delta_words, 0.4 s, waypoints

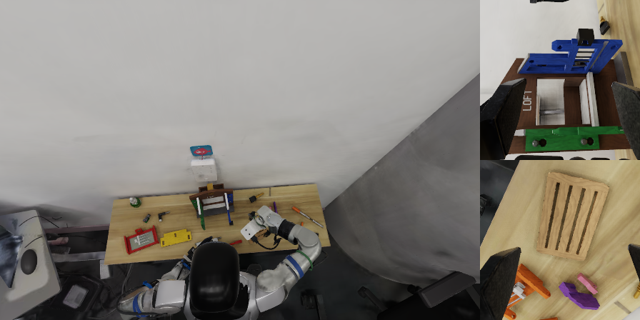R 100 1101 209, -5 100 -6, -64 2 77, 80. L -99 1069 146, 65 7 76, -6 100 -5, 64. Camera 1205, 2 90 43, 100 -2 0

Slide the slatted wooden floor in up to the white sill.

R right 6 down 18 away 4 tipnear 5 cw 13 tipleft 10 open 1 L near 1 tipaway 0 open 1
